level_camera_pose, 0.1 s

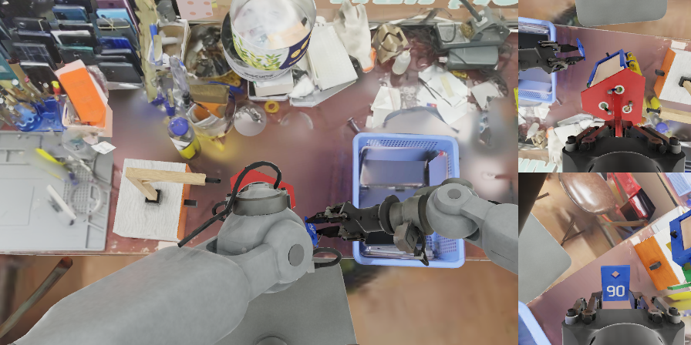R 121 1084 154, -74 67 -1, -58 -63 52, 39. L -2 793 165, 0 93 36, -99 4 -11, 10. Camera 1228, 0 97 25, 100 0 0
R530771288426567499442437552039 L499698291500593536401504489010

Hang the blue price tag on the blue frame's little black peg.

R530769287422562502453439564029 L501698291497594535402505480000
